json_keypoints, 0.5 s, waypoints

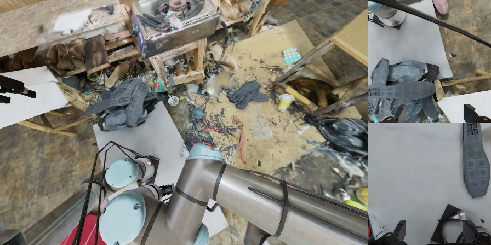R -44 140 253, -5 10 -99, -44 89 11, 88. L 190 608 504, 16 6 -98, -34 94 0, 88. Camera 73 -4 802, 33 15 -93, 18 -98 -9
{"right": {"points": [-38.1, 128.5, 372.0, -20.5, 92.3, 246.8, -67.4, 188.4, 258.6]}, "left": {"points": [170.4, 601.4, 621.9, 171.6, 658.7, 503.5, 208.7, 557.7, 503.9]}}

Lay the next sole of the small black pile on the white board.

{"right": {"points": [185.9, 165.0, 345.9, 190.5, 114.6, 224.6, 178.5, 221.4, 227.3]}, "left": {"points": [170.2, 601.4, 621.9, 171.7, 658.7, 503.5, 208.9, 557.7, 504.0]}}
